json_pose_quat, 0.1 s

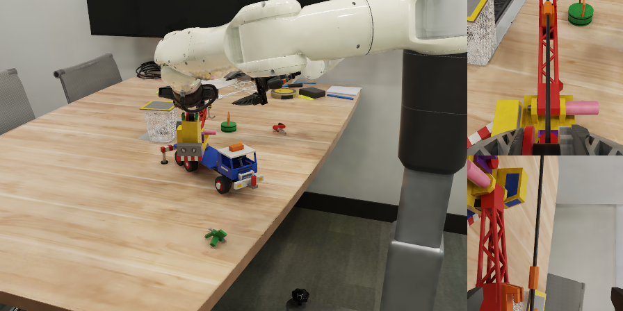R 537 -223 183, 74 62 -26, 20 16 97, 69. L 573 -21 178, 23 -72 -66, -95 -30 -1, 28. Camera 47 1043 529, 33 -86 -38, -93 -36 -1
{"right": {"position": [0.537, -0.223, 0.183], "rotation": [0.258, 0.338, 0.718, 0.552], "gripper": 0.069}, "left": {"position": [0.573, -0.021, 0.178], "rotation": [0.241, 0.733, -0.541, 0.335], "gripper": 0.028}}

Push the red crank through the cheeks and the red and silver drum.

{"right": {"position": [0.538, -0.223, 0.183], "gripper": 0.070}, "left": {"position": [0.574, -0.020, 0.175], "rotation": [0.240, 0.734, -0.541, 0.333], "gripper": 0.016}}
